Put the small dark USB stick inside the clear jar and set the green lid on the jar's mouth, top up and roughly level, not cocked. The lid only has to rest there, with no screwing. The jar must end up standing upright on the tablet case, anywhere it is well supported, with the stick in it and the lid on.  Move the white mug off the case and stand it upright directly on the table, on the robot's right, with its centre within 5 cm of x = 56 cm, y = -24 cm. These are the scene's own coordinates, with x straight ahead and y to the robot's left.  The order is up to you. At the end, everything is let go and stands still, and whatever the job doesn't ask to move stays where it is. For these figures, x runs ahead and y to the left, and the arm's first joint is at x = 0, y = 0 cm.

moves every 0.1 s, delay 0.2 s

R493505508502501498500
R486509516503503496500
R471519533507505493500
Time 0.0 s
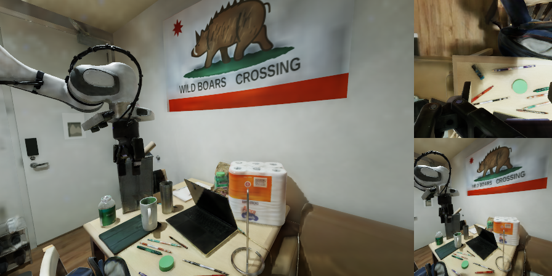C507 R440546371509597476424522561089e342470310

R458527545510507490500
R446533554512509487500
R439535557514511486500
R437536558515512485500
R437537557515512485500
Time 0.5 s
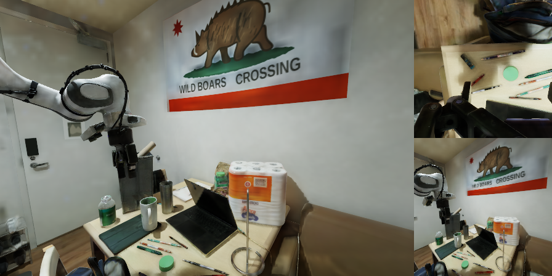C507 R430553386517597482430525567089e339470310

R439537555515512485495
R442536554515512484495
R445536554514511484495
R446536556514511484500
R447538559514511485500
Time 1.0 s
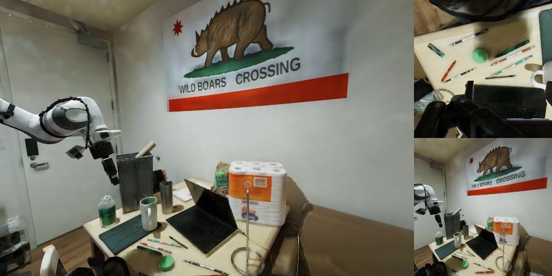C507 R407567410533594495445523580084e334471311

R448539562514511486500
R449540565514511486500
R450539568515512487500
R450539572515512488500
R451539573514513489500
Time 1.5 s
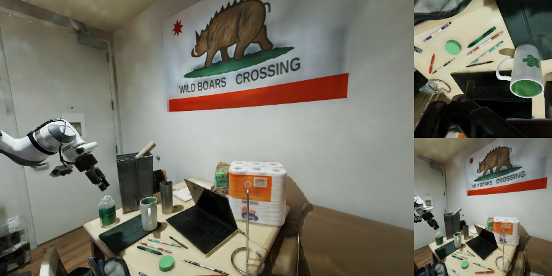C507 R385580430553584505461519590082e336472323

R449540575514513489495
R447542576514513489495
R449542571512512490500
R454540565511512491500
R468533552508510493500
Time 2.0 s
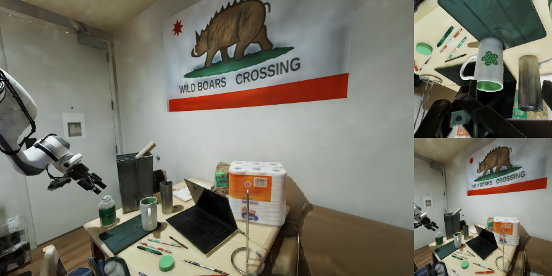C507 R365592454568572512475508596077e350480349

R479524540506508494500
R491513526503506496500
R499504516502504497500
R503498510501502498500
R504496506
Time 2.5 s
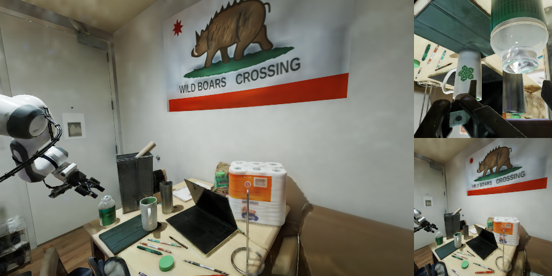C507 R353603468574566512484501599077e351495370

R504496503
R503497502
R502498502
hold
hold
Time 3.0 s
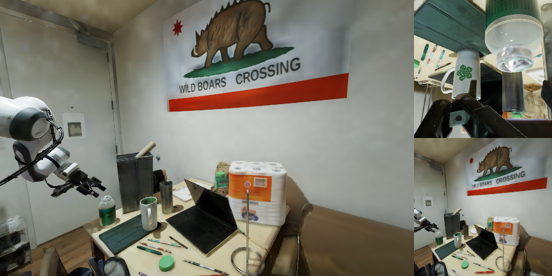C507 R354603470575566511485501599077e351496372

hold
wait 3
R503507503
R505514507
R507521509
R507527510
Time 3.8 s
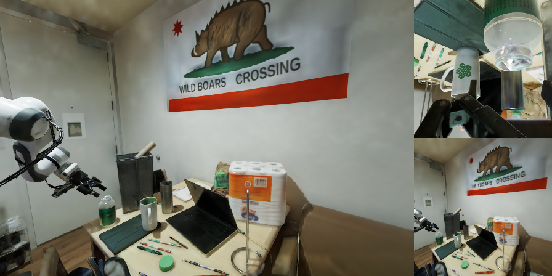C507 R355603470576564511485501599077e350497372

R506527509
R504525508
R500517506
R498510505
R496504504
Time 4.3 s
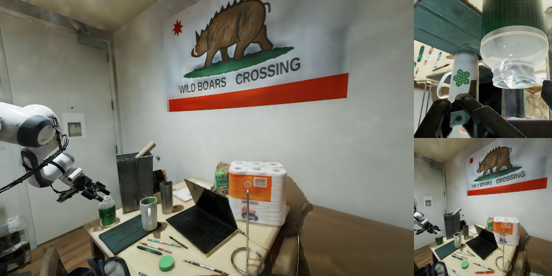C507 R358610472577563509486502599077e351502376

R496501504
R497501504
R498501502
R500501501501500501460
R500500499501500500460
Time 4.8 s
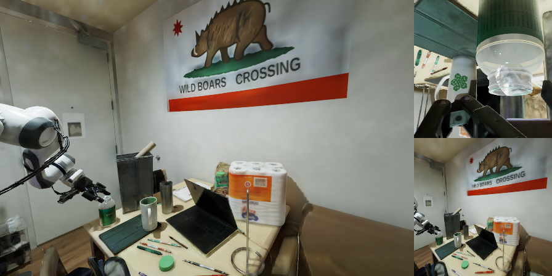C507 R358613473576564510486501599077e351503377

R500499499501500500460
R500499499500500500460
R500499498500500500460
R500499498500500499460
R500499498500500499460
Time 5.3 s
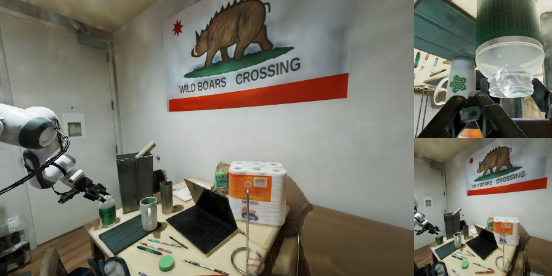C507 R357613474576565511486500599054e351503377

R500499498
R500499498
R501499498
R501499498
R503489496500500502490
R505479493499500503490
R510475488499504510490
R513475482498508516490
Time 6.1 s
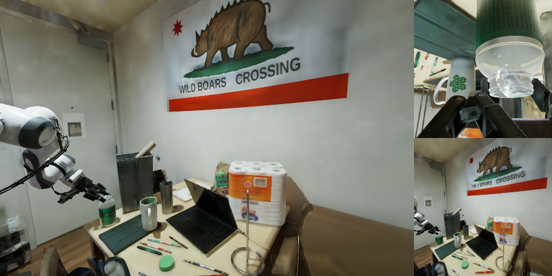C507 R357612474576564511486500599054e351502376

R519479475497512523490
R523483470497515527490
R525490467499516529490
R524495467500516530490
R522501467502516530490
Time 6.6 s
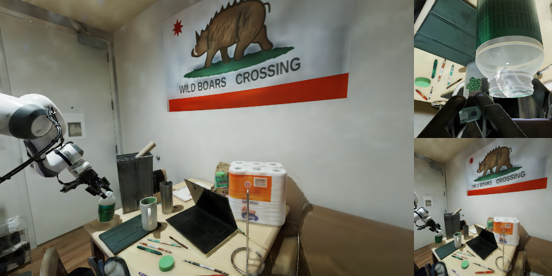C507 R364605468562578501500498600054e357494368

R519504468504516529490
R518507469505517529490
R517508470506517529490
R517510471507516529490
R517511472509516528490
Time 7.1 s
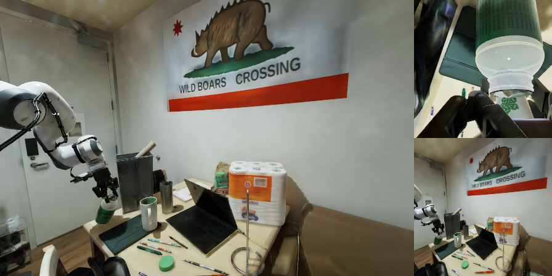C507 R374607457530595494525498597054e367488356

R518514473512515528490
R518517473514515527490
R518520474515515527490
R518521476515515526490
R516524480517514526490
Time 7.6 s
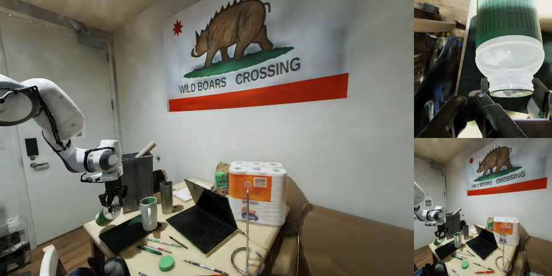C507 R383614448498600502545499589054e375485346

R513527486519513527490
R510531492521511528490
R508533498522509528490
R504527506521507524490
R502520513519505520490
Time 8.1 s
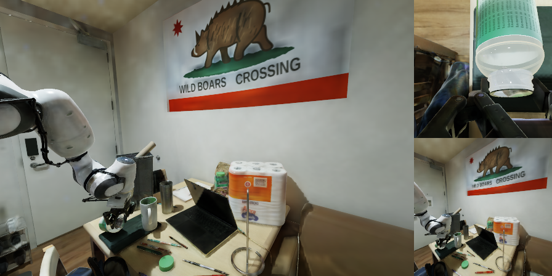C507 R392627433470593523562501578054e392491333

R499513518516503516490
R499509520513502512490
R500501521510501508490
R502495521508501505490
R503493519506501504490
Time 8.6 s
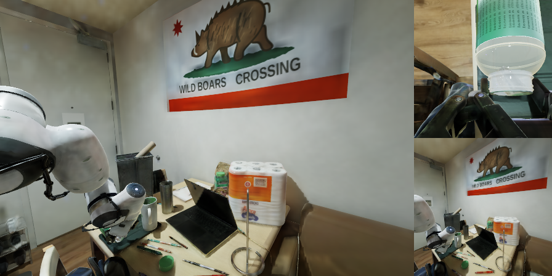C507 R393638430455582537566502575054e410506323

R502492517506501503490
R503492517505501503490
R503491516505501503490
R503492514505500502490
R503493510503500501490
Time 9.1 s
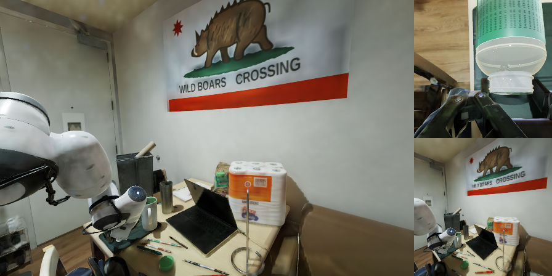C507 R393639431453579540566502575054e412509322

R502495505
R501497501
R500498498
R500499497
R499500497
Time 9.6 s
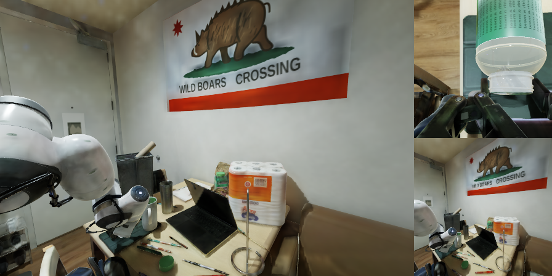C507 R394637436452576543567499574054e413512322

R499500497
R499500497
R499500497
R499500497
R500500497
R500500498
R501500498
R501500498
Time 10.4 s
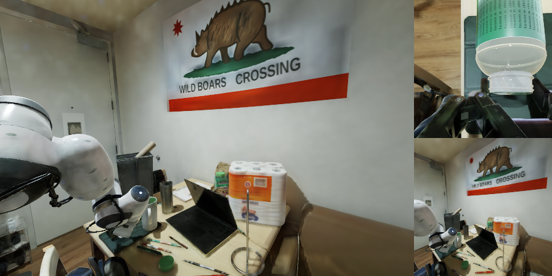C507 R394637436452576543566500575054e413512322

hold
hold
hold
hold
hold
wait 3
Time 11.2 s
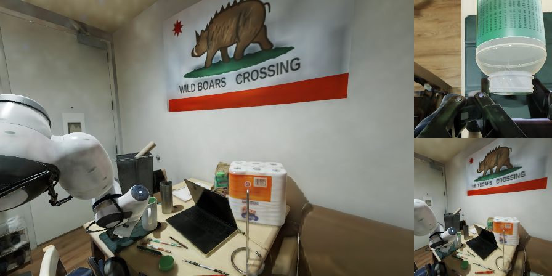C507 R394637435452577543566500575054e413511322

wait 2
R501503501
R501506502
R501507503
R501509503
R500511504
R500509506
R500511507
R501512508
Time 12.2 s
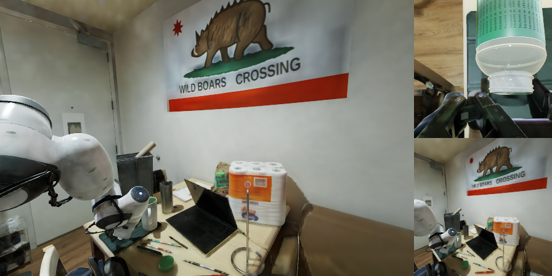C507 R394638434452577542566501575054e413511322

R502511509
R500500500500500500490
hold
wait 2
R500500500500500500514
R500500500500500500514
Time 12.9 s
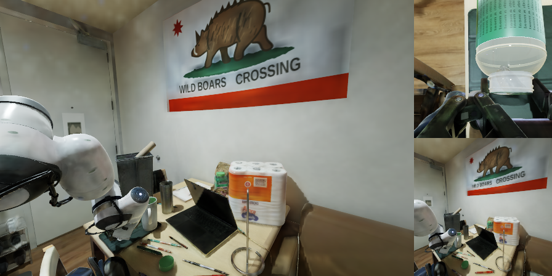C507 R394639433452578541566502575054e413511323

R500500500500500500514
R500500500500500500508
hold
hold
hold
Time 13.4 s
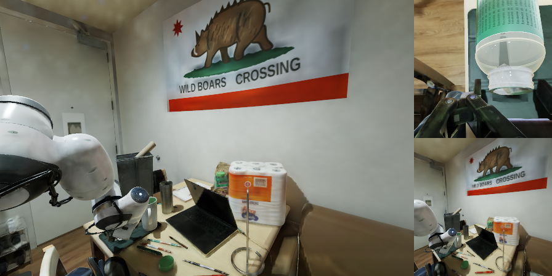C507 R394639433452578541566502575068e413511323

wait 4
R505492495
R511484490
R525478479498503499500
R535474469497506498500
R549477455494511497490
R558482446491514496490
R563485440490517495487
R565487439488518494494
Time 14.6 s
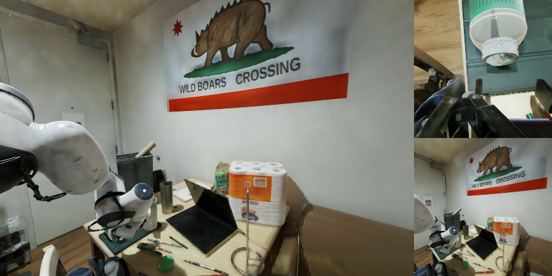C507 R403634427455579542571503571065e410505316

R565490438487520494489
R566492438487520494493
R566495439487520495492
R566498439487521495500
R567502441487521495500
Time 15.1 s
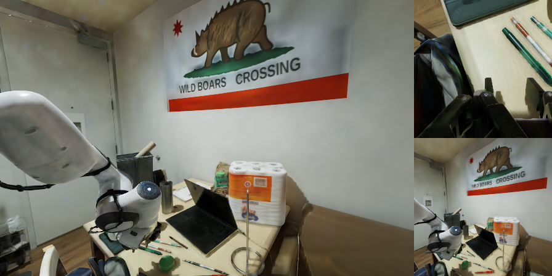C507 R431630402472588539586505550044e399493309

R569505443488521496500
R569509446488520496500
R569513448488520496500
R567517448488519496500
R567519449488519496500
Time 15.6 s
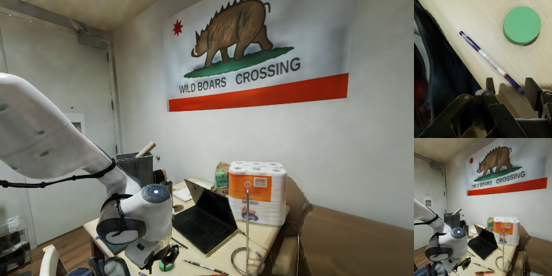C507 R457631378489594531597504524042e395489310

R558524457489516497500
R549530465491514498500
R532537481494509500500
R519542491496505501500
R510537499498502501500
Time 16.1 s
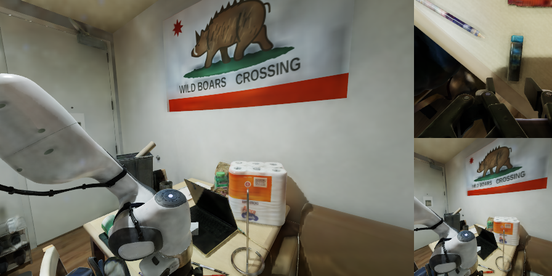C507 R479633358501598520600499502042e398491312

R506531502
R504524503
R504519502
R503518501
R503518501
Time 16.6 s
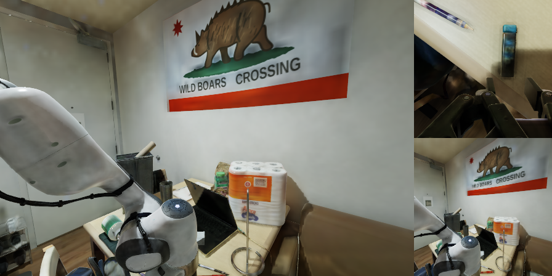C507 R482638357500598519600500499042e402495313

R502517501
R502513502
R502507501
hold
R501497500
